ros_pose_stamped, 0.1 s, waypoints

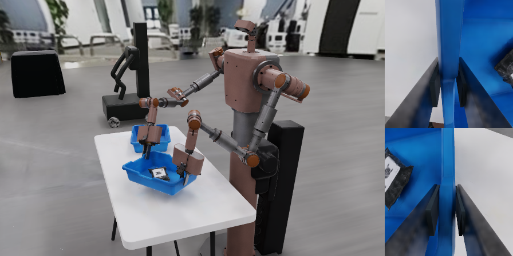R 612 65 116, 31 44 -85, 56 -80 -21, 16. L 509 366 110, 11 -18 -98, 56 -80 21, 15. Camera 943 1677 868, -32 -88 -34, -94 34 0
right_pose: {position: {x: 0.6118, y: 0.0646, z: 0.1158}, orientation: {x: -0.925, y: -0.261, z: -0.216, w: 0.174}}
right_gripper: {position: 0.0156}
left_pose: {position: {x: 0.5088, y: 0.3659, z: 0.1103}, orientation: {x: 0.949, y: 0.298, z: 0.029, w: 0.102}}
left_gripper: {position: 0.0150}

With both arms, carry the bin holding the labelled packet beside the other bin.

right_pose: {position: {x: 0.6123, y: 0.0653, z: 0.1299}, orientation: {x: -0.924, y: -0.267, z: -0.214, w: 0.173}}
right_gripper: {position: 0.0000}
left_pose: {position: {x: 0.5095, y: 0.3667, z: 0.1246}, orientation: {x: 0.948, y: 0.298, z: 0.032, w: 0.103}}
left_gripper: {position: 0.0000}
